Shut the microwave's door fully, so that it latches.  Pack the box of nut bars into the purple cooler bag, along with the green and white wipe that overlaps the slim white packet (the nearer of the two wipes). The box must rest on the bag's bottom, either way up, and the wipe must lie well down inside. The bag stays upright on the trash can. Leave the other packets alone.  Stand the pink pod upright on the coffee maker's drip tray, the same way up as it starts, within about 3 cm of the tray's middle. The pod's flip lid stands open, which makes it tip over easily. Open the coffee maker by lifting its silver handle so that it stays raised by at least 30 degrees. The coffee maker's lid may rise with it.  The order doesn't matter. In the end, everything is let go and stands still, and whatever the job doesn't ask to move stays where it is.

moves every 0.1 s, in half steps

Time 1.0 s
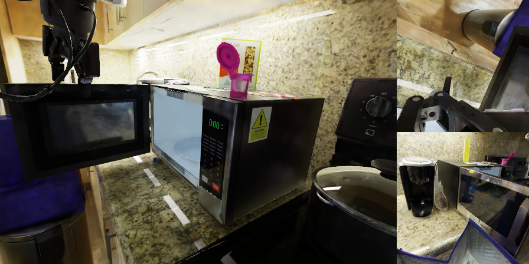C516 R435511349479597515417474549088e360436258

R484492512500500500493
R467484525500500500493
R437466550500500500480
R410450570500502500485
R390434583502504500472
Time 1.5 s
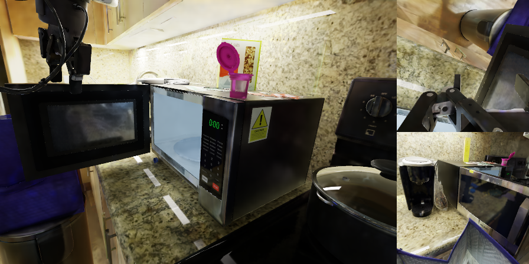C516 R427508356480597515416475548067e359436258

R382426587502504500481
R382430583498516500470
R388438579494526498477
R404454570492538496479
R418468562490546494489
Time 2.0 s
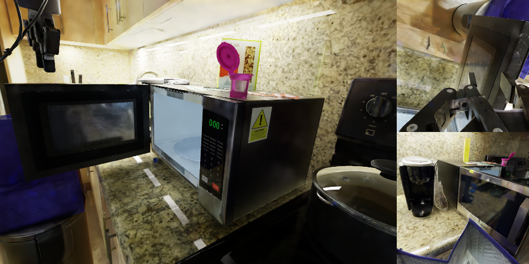C516 R406499372485598515422479559032e356436258

R437480552490552492486
R451486549490554488493
R463490547488556484487
R469490547488556484494
R471492551488556484487
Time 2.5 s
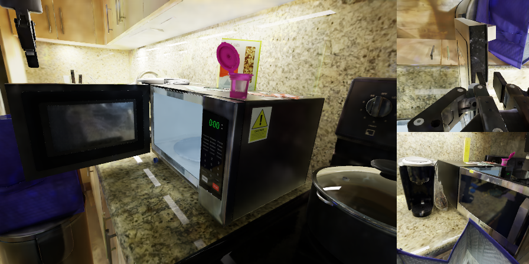C516 R393498380495599511444488582016e353436261

R473492553488556484492
R473500555488554484486
R473508555488554484492
R479542550488546488493
R485570542490536490500
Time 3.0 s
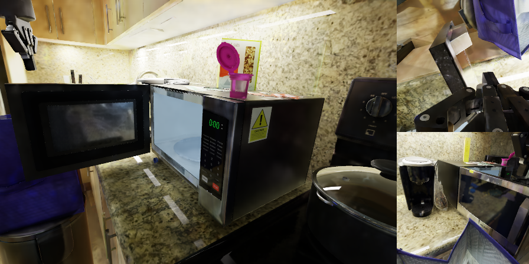C516 R384502388506600504471498596001e353436267

R501588526494524494500
R514596512498514496500
R536574483500508496500
R551548457500504494500
R564520438502500492500
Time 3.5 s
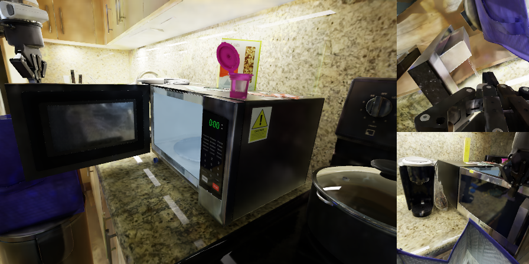C516 R386517388506600501479501598000e355436271

R572500422502496492500
R586492404504490492500
R597490390504486490500
R611492387504484490500
R617494389504484490500
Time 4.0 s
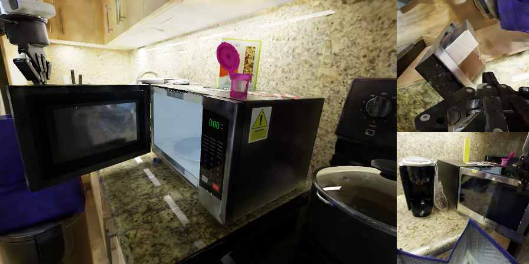C516 R402517373508600501474501597000e351436262

R622496399504482490500
R628498407504482490500
R634500419504482490500
R638500427502482490500
R642500439502480490500
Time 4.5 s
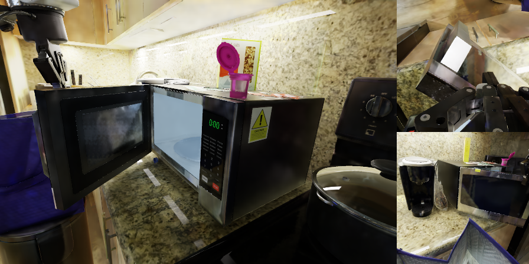C516 R426516358510599505466499594000e351437257

R643500449500480490500
R647500466500480490500
R653502480500482492500
R658498498500482492500
R664496508498482494500
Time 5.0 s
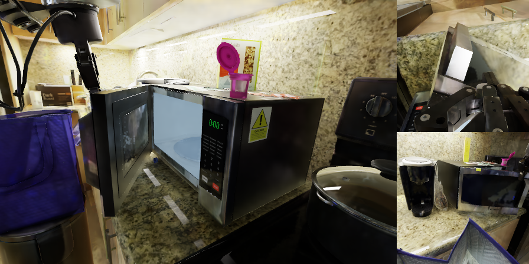C516 R450517352514599509457498590000e357436261

R668496522498480492500
R669496532498480492500
R659496540498482492500
R647496544498484494500
R617494541498486496500
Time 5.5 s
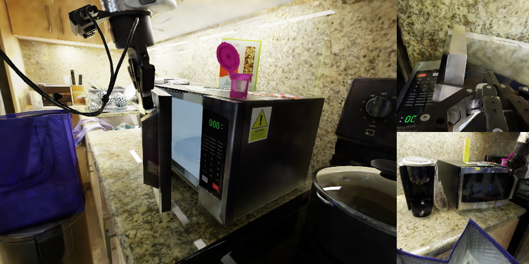C516 R475517355516598510449500586000e372436273

R591494536500488496500
R569492534500490498500
R557490529502492498500
R553490527502494500500
R551490525504494500500
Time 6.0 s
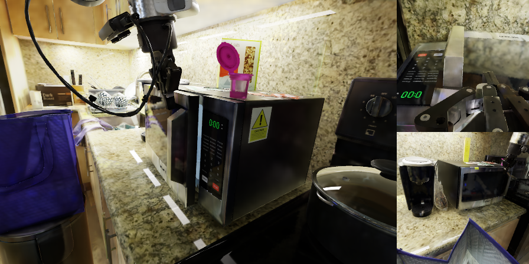C516 R486517360518598510445501584000e380438280

R549492525504494500500
R549492525502492502500
R542490521502494500500
R538488519
R538486519504496498500
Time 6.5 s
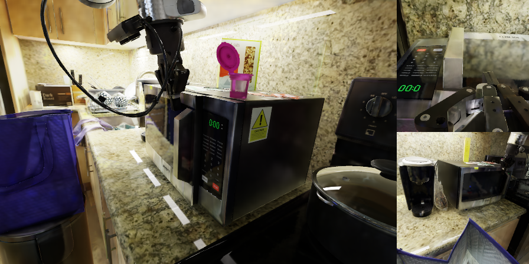C516 R488518361516598510444501583000e383439283

R536486517504496498500
R534486517504496498500
R532486517
R528486513
R514492508
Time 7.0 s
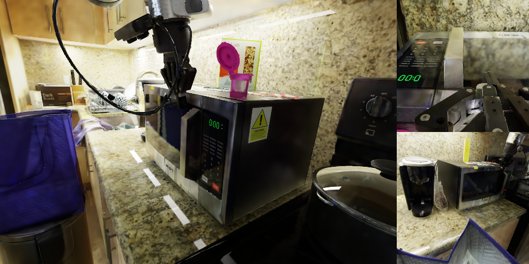C516 R491517363516598511443500582000e385440284

R508494504
R508494504
R508494504
R508494504
R508494504
R508494504
R508494504
R508494504
R508494504
R508494504
R508494504
R494486496502500498514
R480478486
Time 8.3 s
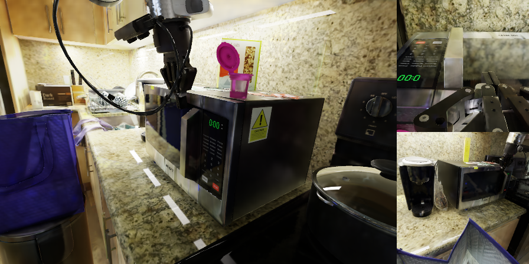C516 R491517363516598511442500582007e384440284

R463462469504504492511
R447446453504508486500
R447438445509520470511
R452440437511530458512
R452452435511536452521
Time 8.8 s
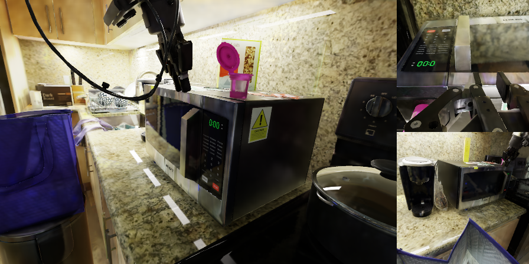C516 R492506359531594515450503586026e377437277

R450464435511536450512
R453476441511536452521
R459482445513534454512
R469490453513532458517
R479496457511530460510
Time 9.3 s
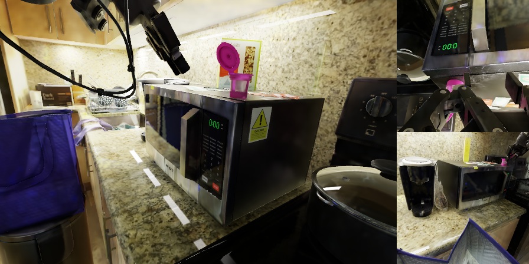C516 R492497353560579512471508595051e365435269

R487500466511528462512
R493504472511526464505
R497508478509524466508
R498510482509522468500
R502512486509520468508
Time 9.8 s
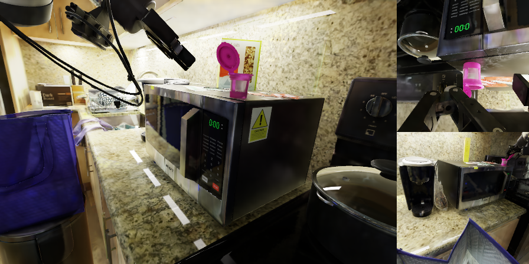C516 R497494351577564505488507599063e362435271

R508514490509520470500
R512516494509518470508
R516516498509518470500
R520512502509518472507
R522508503509518472500
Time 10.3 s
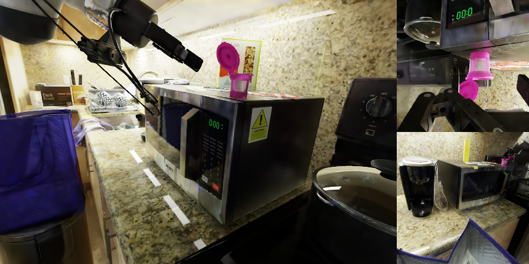C516 R503495350587549499500502600074e364436275

R512506500505514478500
R500504500502508486500
R490504498500504492500
R486502494500502492500
R482504494498502494500
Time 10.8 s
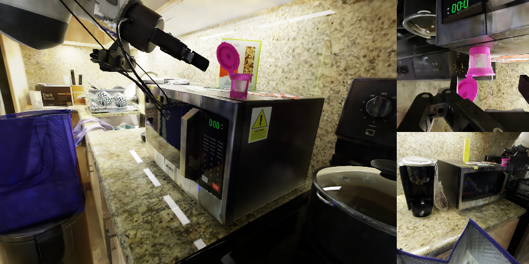C516 R506494351589545496504499600075e367436277

R480506494498502494500
R480508494
R482510490
R486506488
R488500488
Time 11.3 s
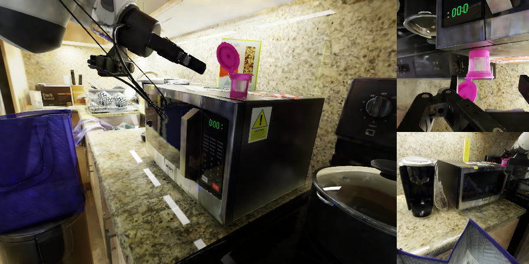C516 R505496351590543496505500600075e366436277

R492496490
R494494496
R498498498
hold
hold
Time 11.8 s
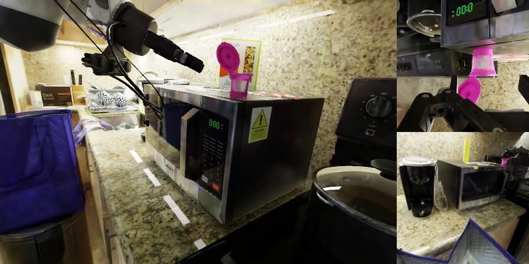C516 R504495350591542495505500600075e365436276

R502502504
R502502504
R502502504
R502502504
R502502504
R502502504
R502502504
R518510504
R536518507
R554524507
R568526510
R574526512
R572524512
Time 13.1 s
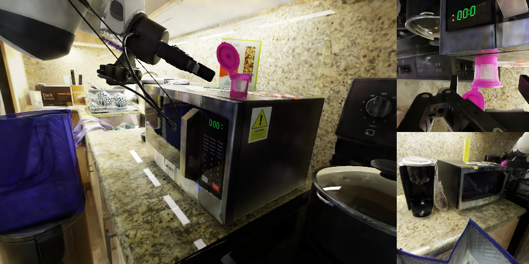C516 R510500349590542494506501600075e371437278

R570522512
R568520510
R564518510
R562518510
R548512511
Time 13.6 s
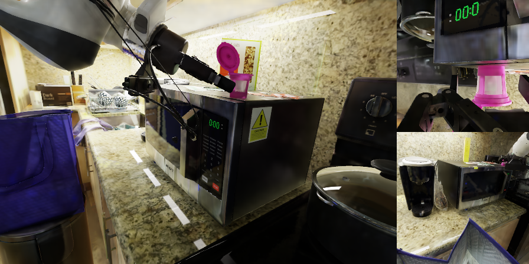C516 R520504349590542493507501600075e380438280

R534506513
R522502513502496500460
R516498512502496500460
R512496510502496498460
R510498510500496500460
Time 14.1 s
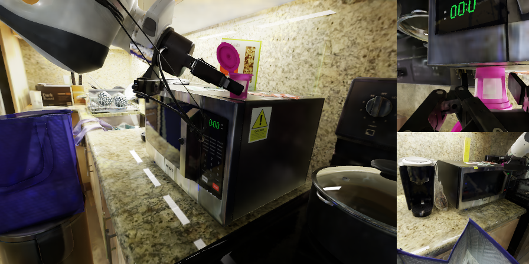C516 R522504350590542494506500600048e383439280

R508500506500498500460
R504502504500498500460
R500502504500498500462
R498502502500500500462
R498502502500500500462
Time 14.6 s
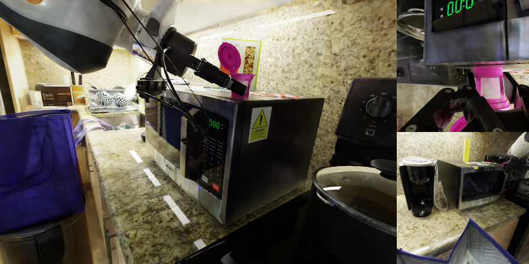C516 R524504350591542495505500600038e384439280

hold
hold
hold
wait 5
R496482496
R492462494
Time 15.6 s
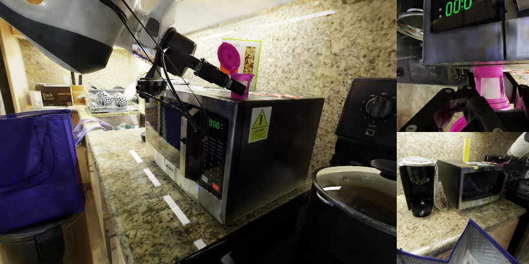C516 R523504351591542496505500600038e384439280

R484436498
R474416499498498502490
R451422523498492502490
R431438544496486502490
R402464576496478504490
